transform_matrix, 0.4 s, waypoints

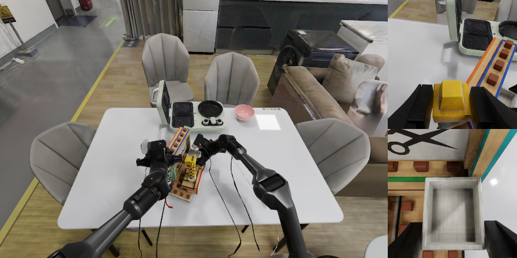R 488 23 82, 23 52 -82, 92 -40 0, 52. L 368 180 285, 89 9 -45, 12 -99 2, 31. Camera -74 79 875, 69 -4 -73, -3 -100 2
right matrix: 0.326 0.917 0.230 0.488 0.752 -0.400 0.524 0.023 0.573 0.002 -0.820 0.082; gripper: 0.052
left matrix: 0.445 0.117 0.888 0.368 0.074 -0.993 0.094 0.180 0.892 0.024 -0.450 0.285; gripper: 0.031

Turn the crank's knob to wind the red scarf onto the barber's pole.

right matrix: 0.348 0.921 0.173 0.478 0.781 -0.387 0.490 0.016 0.518 -0.035 -0.854 0.055; gripper: 0.038
left matrix: 0.441 0.111 0.890 0.361 0.056 -0.994 0.096 0.138 0.896 0.007 -0.445 0.286; gripper: 0.017
